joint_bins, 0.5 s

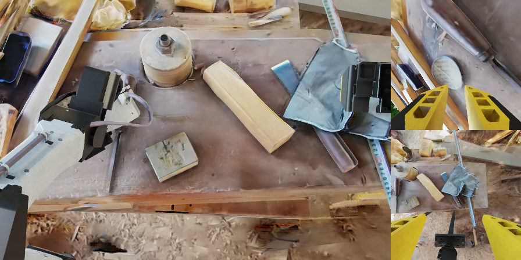R joints -12 76 97 -85 -6 -10, 270 -268 318, 46 2 -89, 1 -100 -1, 94. L joints -13 86 41 -25 -19 46, 302 218 49, 39 26 -88, -73 -50 -47, 27. Camera -32 -10 927, 35 2 -94, 5 -100 0

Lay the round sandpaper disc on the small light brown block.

128 128 128 128 128 128 255 129 134 123 139 128 129 70
